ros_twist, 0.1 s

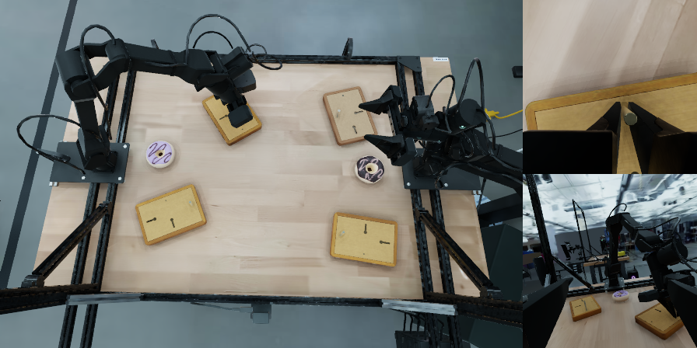R 27 -227 247, 1 98 20, 99 2 -16, 80. L 187 70 37, 13 -35 -93, -93 -38 1, 6. Camera -299 -6 884, 30 1 -95, 2 -100 -1

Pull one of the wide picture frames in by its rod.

right_twist: {linear: {x: 0.000, y: 0.000, z: 0.000}, angular: {x: 0.00, y: 0.00, z: 0.00}}
right_gripper: {position: 0.080}
left_twist: {linear: {x: -0.003, y: 0.015, z: -0.001}, angular: {x: 0.00, y: 0.00, z: 0.00}}
left_gripper: {position: 0.020}
